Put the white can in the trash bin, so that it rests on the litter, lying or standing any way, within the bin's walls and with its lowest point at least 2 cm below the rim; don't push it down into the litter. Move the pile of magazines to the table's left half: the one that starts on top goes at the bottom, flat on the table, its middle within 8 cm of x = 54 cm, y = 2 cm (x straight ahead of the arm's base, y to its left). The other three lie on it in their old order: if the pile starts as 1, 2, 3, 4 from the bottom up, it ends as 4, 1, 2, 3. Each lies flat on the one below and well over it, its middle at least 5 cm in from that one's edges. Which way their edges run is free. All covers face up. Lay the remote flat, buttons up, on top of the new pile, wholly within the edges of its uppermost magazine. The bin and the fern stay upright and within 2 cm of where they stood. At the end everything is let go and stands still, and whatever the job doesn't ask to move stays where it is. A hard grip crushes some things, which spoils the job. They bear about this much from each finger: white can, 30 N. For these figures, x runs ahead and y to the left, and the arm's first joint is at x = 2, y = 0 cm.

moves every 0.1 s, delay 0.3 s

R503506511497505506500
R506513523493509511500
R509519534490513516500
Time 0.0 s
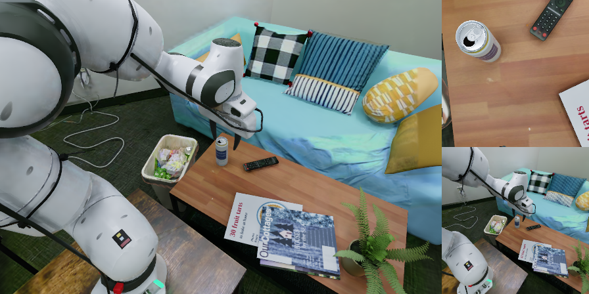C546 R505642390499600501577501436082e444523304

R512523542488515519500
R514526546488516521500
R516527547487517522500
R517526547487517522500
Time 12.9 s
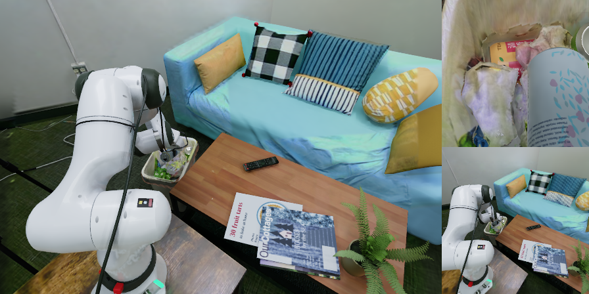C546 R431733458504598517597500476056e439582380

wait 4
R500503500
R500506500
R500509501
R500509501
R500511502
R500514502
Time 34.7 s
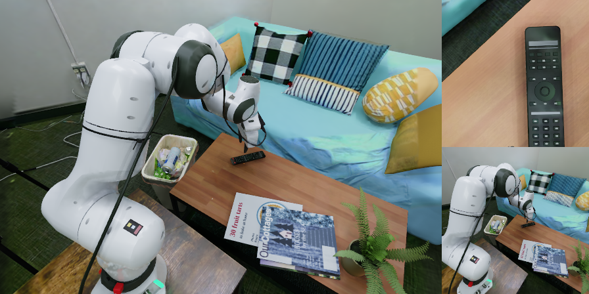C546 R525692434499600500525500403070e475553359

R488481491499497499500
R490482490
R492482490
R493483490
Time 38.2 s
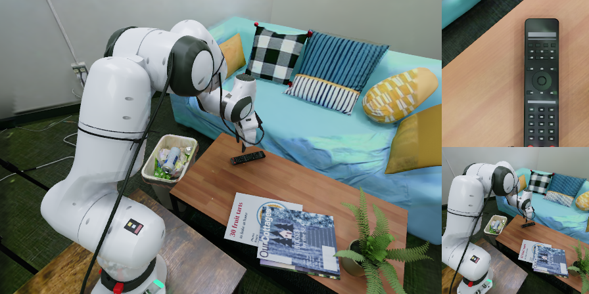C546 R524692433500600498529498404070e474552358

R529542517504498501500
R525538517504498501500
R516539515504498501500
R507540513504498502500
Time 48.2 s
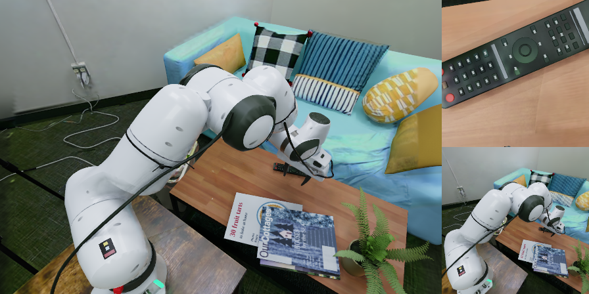C546 R579705396498600500578502438075e505567344

R486496479500473497500
R486502481501475497500
R488512486501482497500
R490517491500488497500
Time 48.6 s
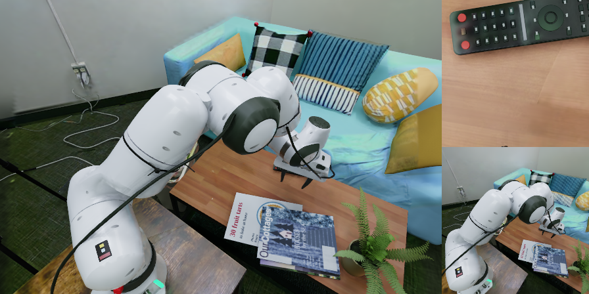C546 R576705390497600500592502461080e506564340

R493519495500493497500
R495520499500495497500
R497518500501495497500
R499514501501495497500
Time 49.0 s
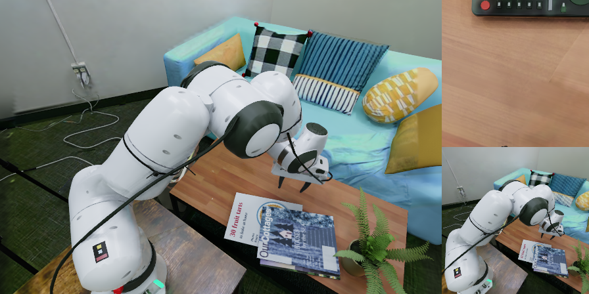C546 R574709386498600500597502474080e507564338

R501511501501496497500
R502509502500496497500
R502509502500496497500
R503509502500496497500
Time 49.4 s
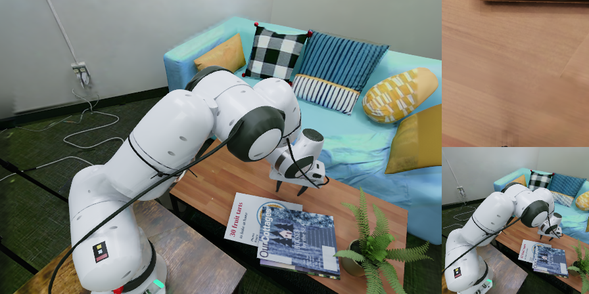C546 R573714385497600500597502476080e508567339

R502509502500497497500
R503507502500497497500
R503504502501497497500
R503502502501497497500
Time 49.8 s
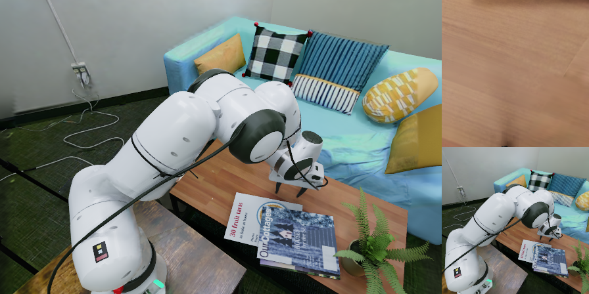C546 R573716385497600500597503476080e509569339

R502500502500496497500
R502500502500496497500
R502500501500496497500
R501500501500497498500
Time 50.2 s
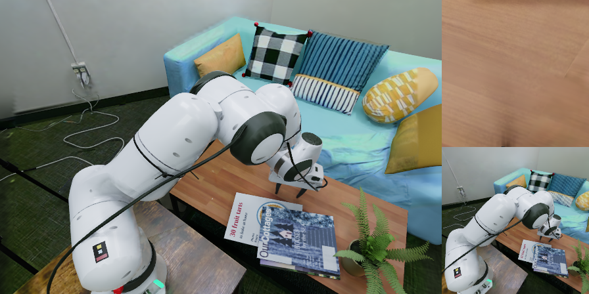C546 R573718385497600500597503476080e509570339

hold
hold
R498500500
R498500499
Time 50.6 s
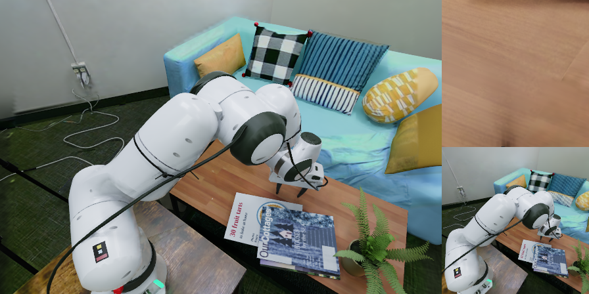C546 R574718386499600500598501478080e509570339

R498500499
R498499499
hold
hold
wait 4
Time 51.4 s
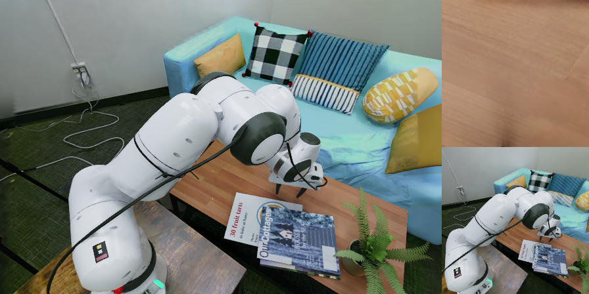C546 R573718386499600500598501479080e509570339

hold
hold
hold
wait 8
R500501500
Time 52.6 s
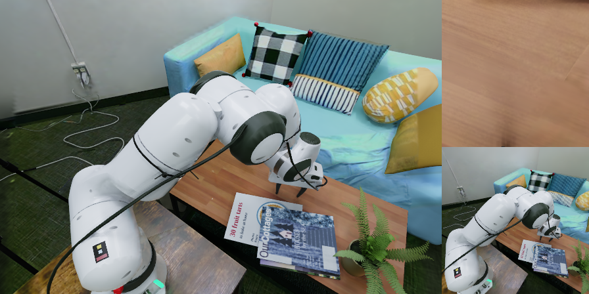C546 R573718386499600500598501479080e509570339

R500504500
R500506500
R501508500
R500510497
R500510494
R500510491
R501510488
R501509487
R501508486
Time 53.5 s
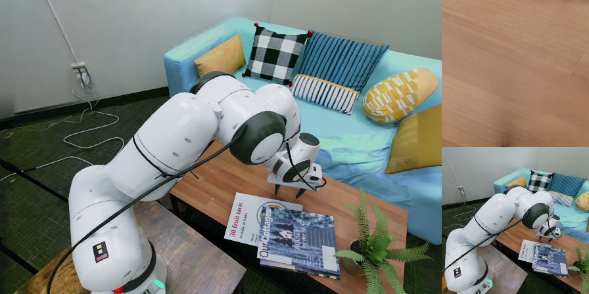C546 R572719385499600500598501479080e509570339

R500508481501501499500
R499506474501502500500
R498504469
R497505467500502501500
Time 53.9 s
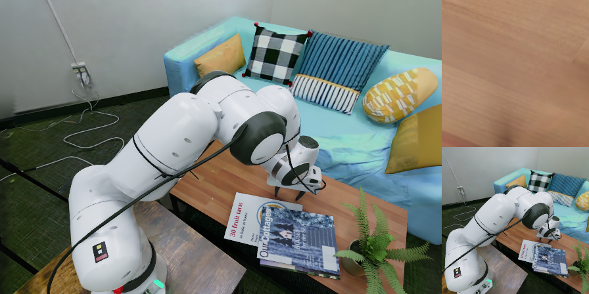C546 R572719383500600500598500479080e510569339

R496505467500503501500
R495506468
R494506467500502501500
R494507467500502501500
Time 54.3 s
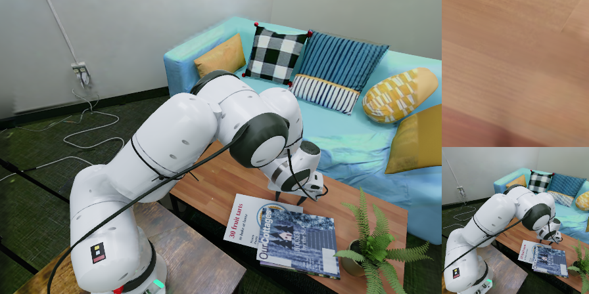C546 R572719376500600500597500476080e510568336

R495507473
R495508474
R495508476500501501500
R495509477
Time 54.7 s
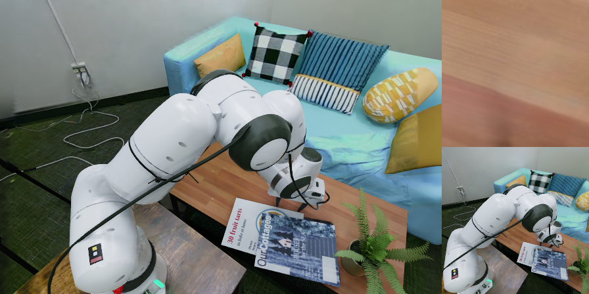C546 R571719369500600501596500473080e510566333

R495509480
R495508479
R495509478499501501500
R495509477
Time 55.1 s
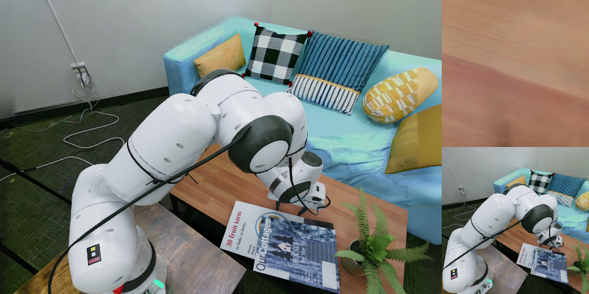C546 R570719366501600501596499472080e511565331

R495507476
R495507475
R496505477
R496505480
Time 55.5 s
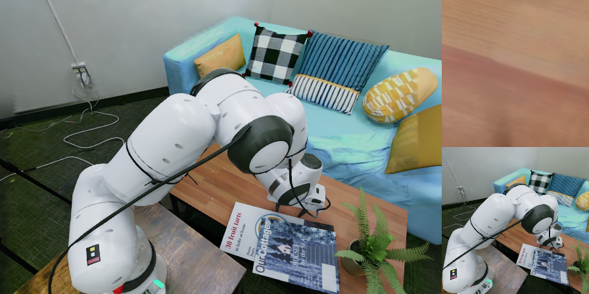C546 R570719364502600501596499472080e511564330

R497505483
R498506486
R498506487
R500500500500500500500
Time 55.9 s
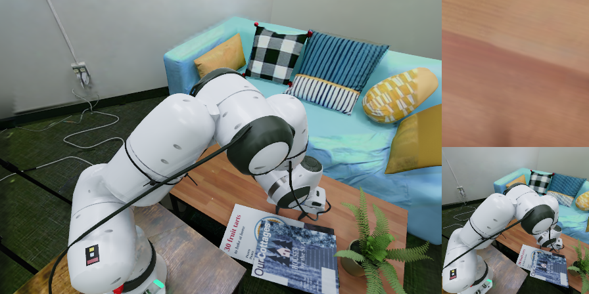C546 R569719361502600501596499471080e511563330

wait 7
R495478503
R489457506
R476453511
R463457515
R456467516
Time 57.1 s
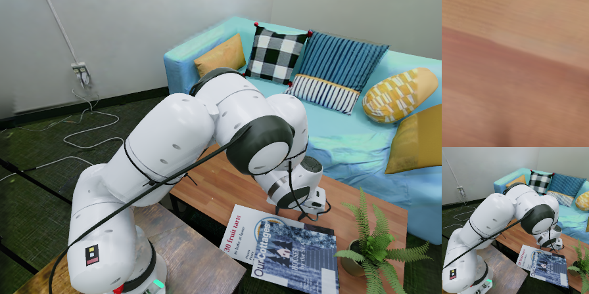C546 R569718361502600501596499471080e509562329

R455478511501507503500
R460484504503512504500
R475487492505518505495
R488489484507523505495
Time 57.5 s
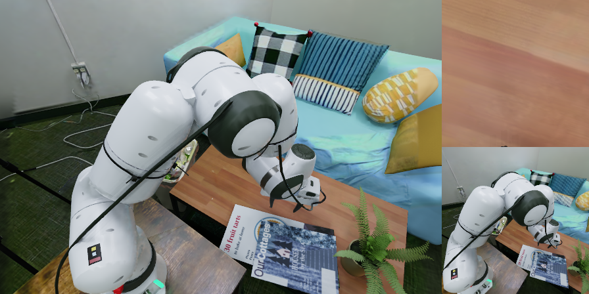C546 R561708364502600501596498473080e502553329

R498489478508526506493
R502489475509527506495
R503489476509527506493
R502489478509527507495
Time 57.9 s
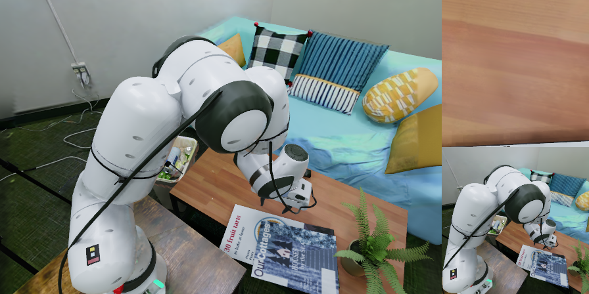C546 R552705361497600504591505458075e499548326

R501488480509526507493
R501488481509525507495
R501487481509525507494
R501487481509525507495
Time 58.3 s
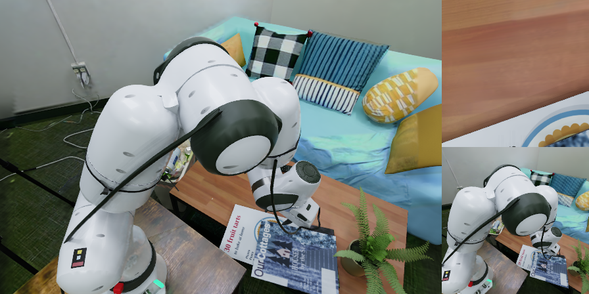C546 R552704351493599513575514435066e501546316

R503487479510524507493
R504487478511524507495
R508488474512523507494
R512489471513523506500
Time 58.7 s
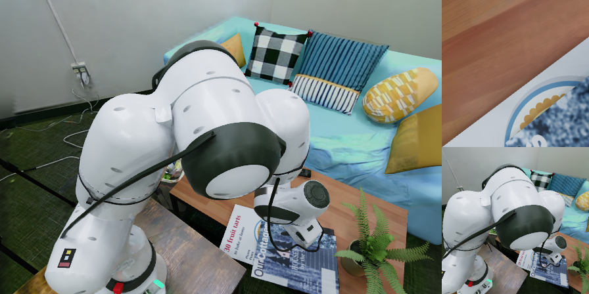C546 R551703343491597522554523419058e501545307

R516491467515521505500
R520493466516520504500
R519496477514515503500
R524499478515513501500
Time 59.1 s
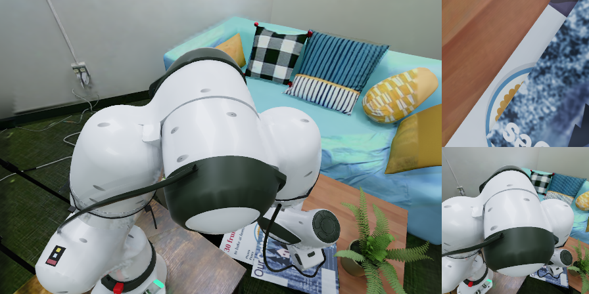C546 R552701332492594533530534411051e500544298

R528501479516513500500
R531501479517512500500
R534502474518512499500
R536503470518512499500
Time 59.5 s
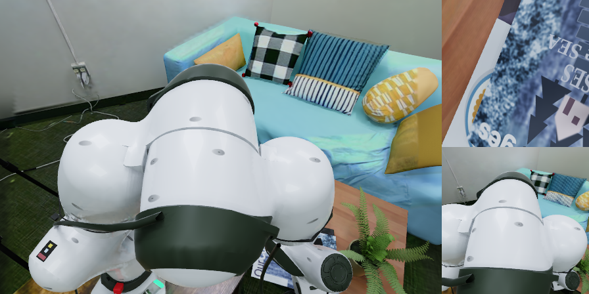C546 R553700320494590543514544411051e499544287

R538504467519513498500
R533504477515509498500
R533505475515509498500
R534505472515510498500
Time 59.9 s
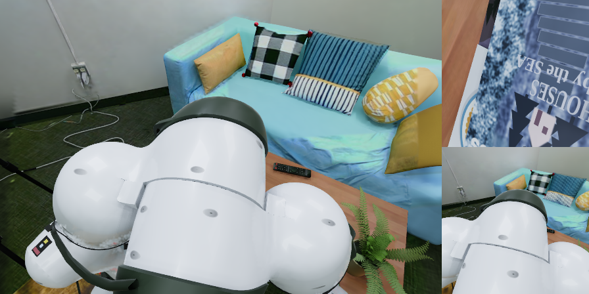C546 R558701310499584555504555416051e499548277

R535504469516511498500
R532503473514509497500
R530503474513509497500
R528503478512508497500
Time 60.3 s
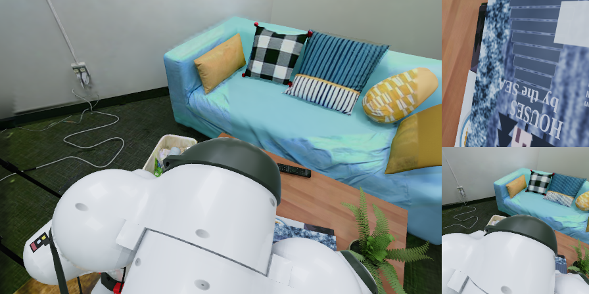C546 R562702301504577564496564423051e499553268

R527502481511507497500
R526501483510506497500
R524501485509505497500
R522500487508505498500
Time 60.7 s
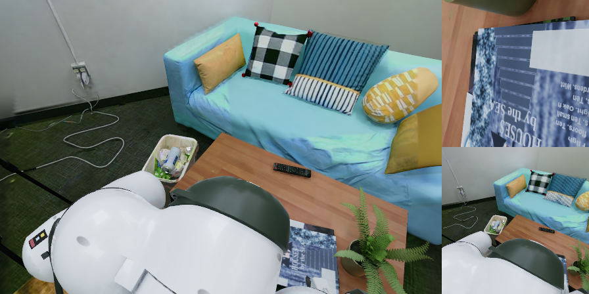C546 R567703293510571570490571430051e499558261

R520500488507504498500
R519499489507504498500
R519499489507504498500
R518499488507504498500
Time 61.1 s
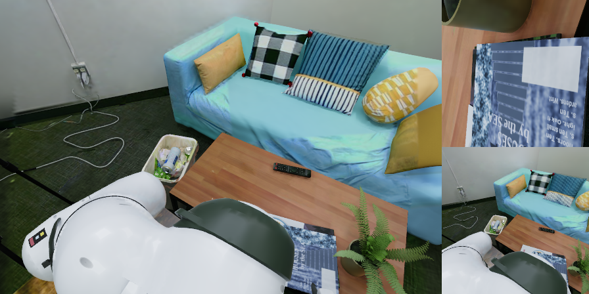C546 R569704289513567573488574434051e499562257

R517499490506504498500
R516499493505503498500
R514498495505503498500
R514498497504502498500
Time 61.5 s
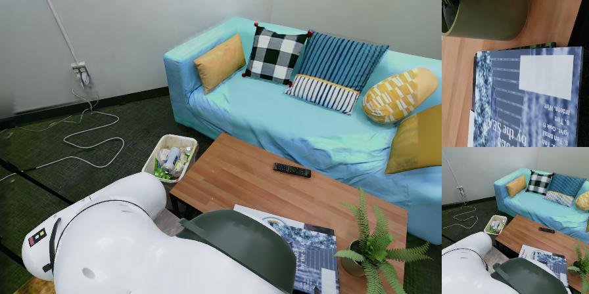C546 R571704287514565575487576436051e499564256

R513498497504502498500
R513497497504502498500
R511498497503502499500
R508499498503502499500
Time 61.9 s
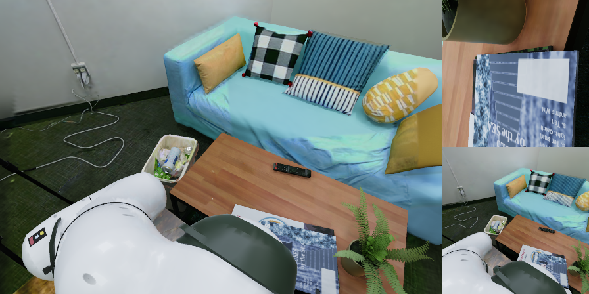C546 R571705286515564575487577437051e499565255

R504500499
hold
hold
R500499502
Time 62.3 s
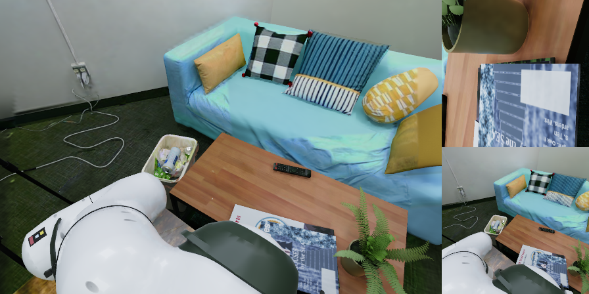C546 R574704285517562577487579440051e499566254

R500498502
R500498501
hold
hold
